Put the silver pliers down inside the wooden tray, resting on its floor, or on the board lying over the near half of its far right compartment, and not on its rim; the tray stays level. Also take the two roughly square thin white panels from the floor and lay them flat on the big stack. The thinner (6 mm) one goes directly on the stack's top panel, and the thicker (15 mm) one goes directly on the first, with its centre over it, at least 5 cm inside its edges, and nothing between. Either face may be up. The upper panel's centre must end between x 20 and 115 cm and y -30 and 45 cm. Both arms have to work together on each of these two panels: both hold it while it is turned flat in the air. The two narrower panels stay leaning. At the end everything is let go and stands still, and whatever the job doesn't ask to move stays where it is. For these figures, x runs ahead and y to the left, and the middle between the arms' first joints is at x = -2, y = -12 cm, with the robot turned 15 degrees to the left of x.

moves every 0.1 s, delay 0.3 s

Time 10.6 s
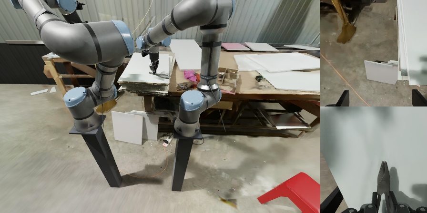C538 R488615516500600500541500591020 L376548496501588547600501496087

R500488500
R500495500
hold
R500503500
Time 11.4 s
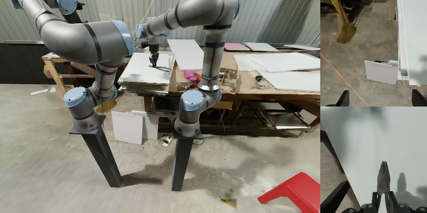C538 R488604516500600500541500591020 L376548496501588547600501496087

R500503500
hold
hold
hold
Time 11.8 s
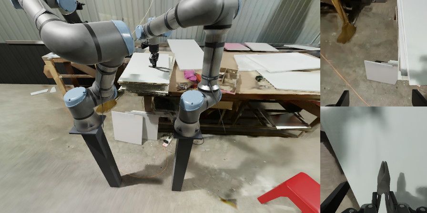C538 R488605516500600500541500591020 L376548496501588547600501496087

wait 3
R504499505500502500490
R514500520500508500490
R533502541500517500490
R557506566500528500490
R587510590500540500490
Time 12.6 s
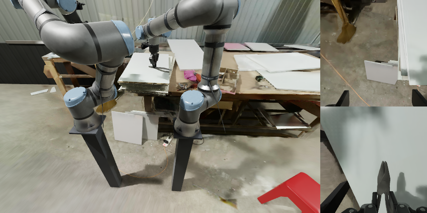C538 R488605517500600500542500591020 L376548496501588547600501496087

R576509576500534500490
R603514587500541500490
R581512564500531500490
R613518574500539500490
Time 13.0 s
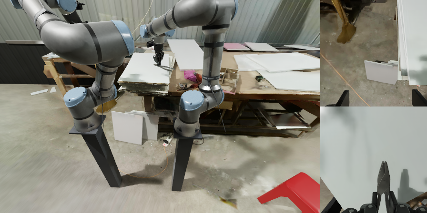C538 R500606530500600500559500581020 L376548496501588547600501496087

R590515555500530500490
R628523565500540500490
R602519548500531500490
R642528553500541500490
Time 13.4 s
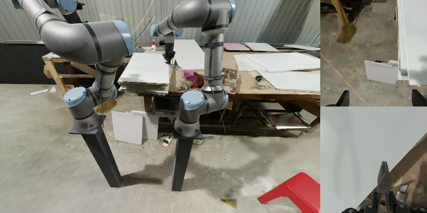C538 R525610550500600500583500556020 L376548496501588547600501496087

R612522538500532500490
R651531537500541500490
R618525525500532500490
R652533520500539500490
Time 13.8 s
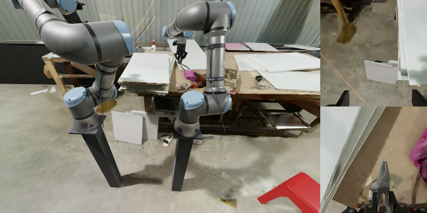C538 R554615562500600500596500530020 L376548496501588547600501496087

R618526512500530500490
R646534504500536500490
R612526499500528500490
R632532491500532500490
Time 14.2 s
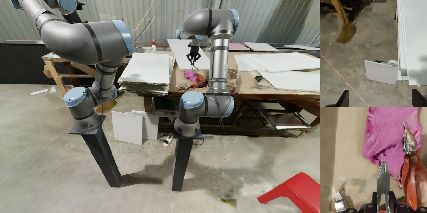C538 R582621568500600500600500504020 L376548496501588547600501496087

R600525490500524500490
R611528483500527500490
R607528479500526500490
R592525480500522500490
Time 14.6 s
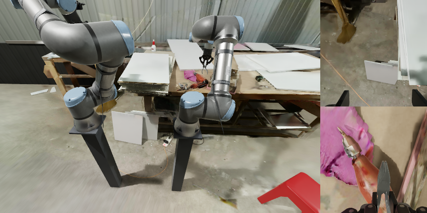C538 R616628567500600500597500475020 L376548496501588547600501496087

R567518484500516500490
R541512489500510500490
R522507494500505500490
R510504497
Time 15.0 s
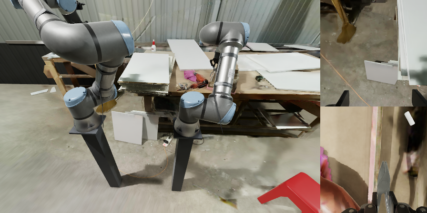C538 R639634562500600500590500456020 L376548496501588547600501496087

R505502498
R502501499
hold
hold
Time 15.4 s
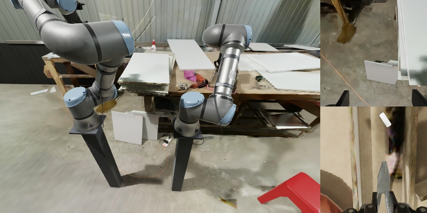C538 R644636561500600500588500453020 L376548496501588547600501496087

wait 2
R500506501
R500512501
R501518501
R501522501
R502524501
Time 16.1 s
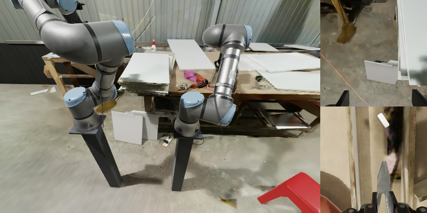C538 R645636561500600500588500453020 L376548496501588547600501496087

R502525501
R502526501
R501521500
R501521500
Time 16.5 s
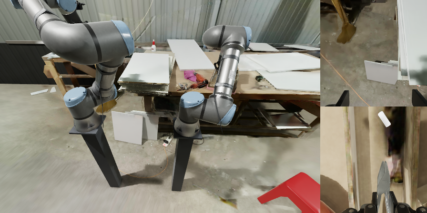C538 R645642561500600500588500453020 L376548496501588547600501496087

R500521500
R500523499
R500524499
R500525499
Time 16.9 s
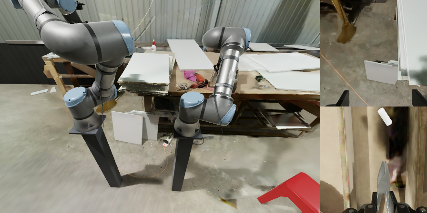C538 R645647562500600500588500453020 L376548496501588547600501496087

R500525499
R500526499
R500520499
R500514499
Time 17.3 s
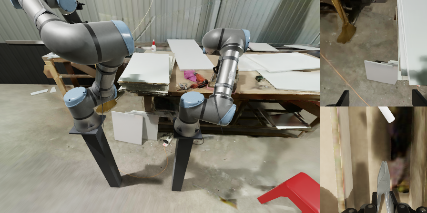C538 R646652562500600500588500453020 L376548496501588547600501496087

R500508499
R499505499499500500514
R499504499499500500513
R499503499499500500513
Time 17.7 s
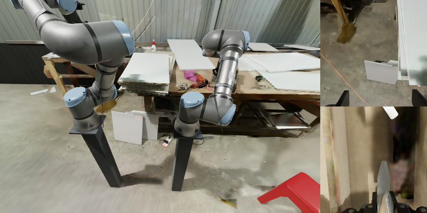C538 R646656562500600500588500453020 L376548496501588547600501496087

R499503499499500500513
R500503499499500500513
hold
hold
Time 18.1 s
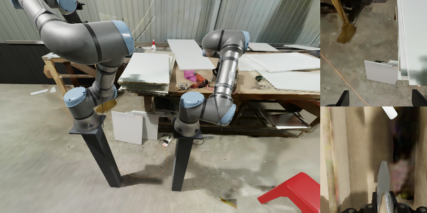C538 R646657562500600500588500453026 L376548496501588547600501496087

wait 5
R500490499
R500480499
R500459499
R499439500
R500421501
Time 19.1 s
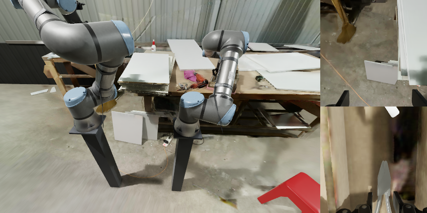C538 R646657562500600500588500452033 L376548496501588547600501496087

R500410501
R500427501
R500424501
R500421500
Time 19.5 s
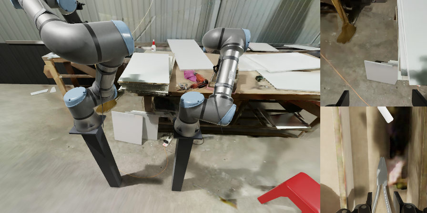C538 R646644561500600499588500453033 L376548496501588547600501496087

R500413500
R499429500
R499425500
R499444499
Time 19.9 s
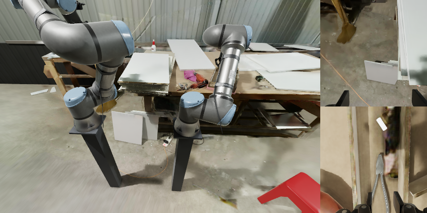C538 R646629562500600499588500453033 L376548496501588547600501496087

R499459499
R499474499
R500484500
R500490500
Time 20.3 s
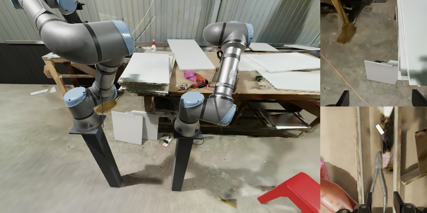C538 R646613562500600499588500453033 L376548496501588547600501496087

R500493500
R500496500
hold
hold
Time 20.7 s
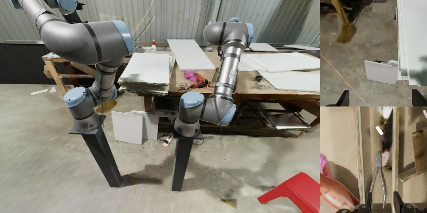C538 R646608562500600499588500453033 L376548496501588547600501496087

hold
R500502500
R500502500
R500502500
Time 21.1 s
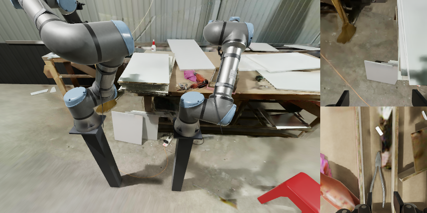C538 R645607562500600500588499453033 L376548496501588547600501496087

R499502500
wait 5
L499500501
L497500505499499499500
L493499511499498497500
L488499520498496495500
L482500529497494492500
L477502539496492490500
L472505548495490488500
L467509558494488486500
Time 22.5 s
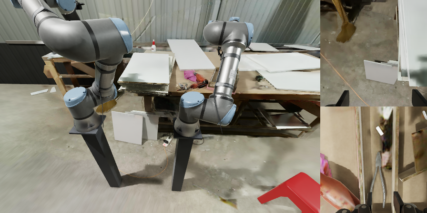C538 R645607562500600499588499453033 L374548499502589546600498499087

L463516567492486485500
L460524576491485484500
L458534584489483483500
L457545592488482482500
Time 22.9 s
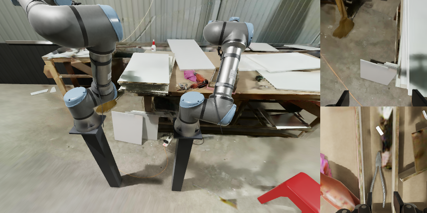C538 R645607561500600499588499453033 L367550511508590542599488508087

L457558599487480481500
L458573604485479481500
L469561581488484486500
L472573582487483486500
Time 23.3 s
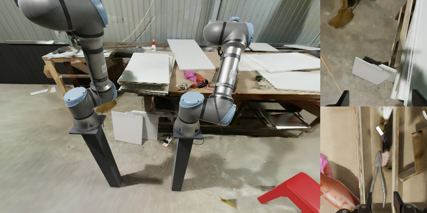C538 R645607562500600499588499453033 L357558531516592535594475523087

L475587584486483486500
L477607591484480485500
L484589573487484488500
L488605575485483487500
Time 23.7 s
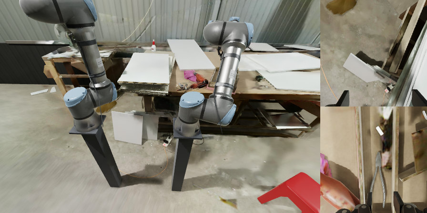C538 R645607562500600499588499453033 L350572550522593528587468538087

L493620574483482487500
L496598558487486490500
L500618559484484490500
L506635557483482490500
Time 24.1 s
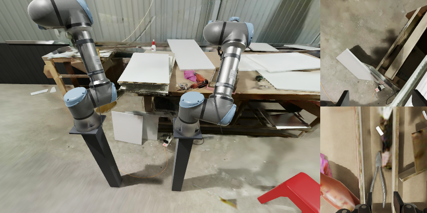C538 R645607562500600499588499453033 L345599572530593519574464557087

L507610544486486492500
L513629543484484492500
L511596529488489494500
L517617528485486494500
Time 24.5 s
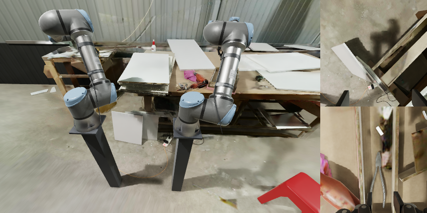C538 R645607562500600499588499453033 L345627586536593511563467571087

L524637525483485493500
L521614519486487495500
L528631515484486494500
L534642508482485495500
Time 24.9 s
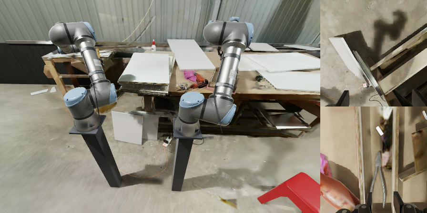C538 R645607562500600499588499453033 L349654594540592505553473581087

L528614504486488496500
L534625498484487496500
L538631491484487496500
L531604491487490497500
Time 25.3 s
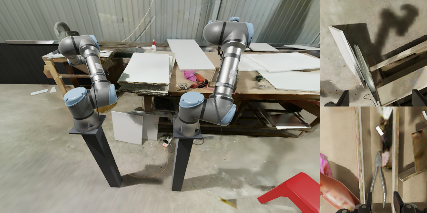C538 R645607562500600500588499453033 L355686597544590497541483589087

L535612485486489497500
L538613479485489498500
L541617473485488498500
L542615469485489499500
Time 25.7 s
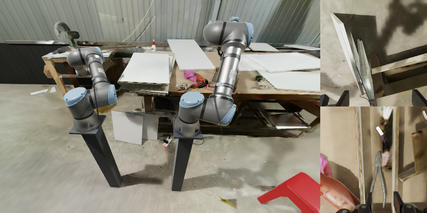C538 R645607562500600500588499453033 L363713596547588491532493595087

L540606468486490499500
L535591470488491499500
L529573474490493499500
L521552480493495500500
